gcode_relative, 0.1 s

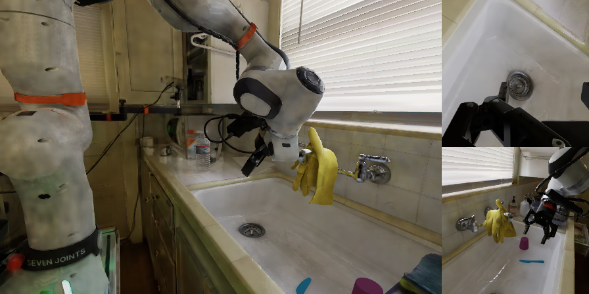R 490 73 327, 9 71 -70, 83 34 45, 78. Camera 108 -502 518, 42 89 -19, 91 -42 0

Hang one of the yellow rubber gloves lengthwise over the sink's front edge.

G91 G1 X6.0 Y-7.1 Z-2.8 A1.7 B0.6 C-3.7 S78.7
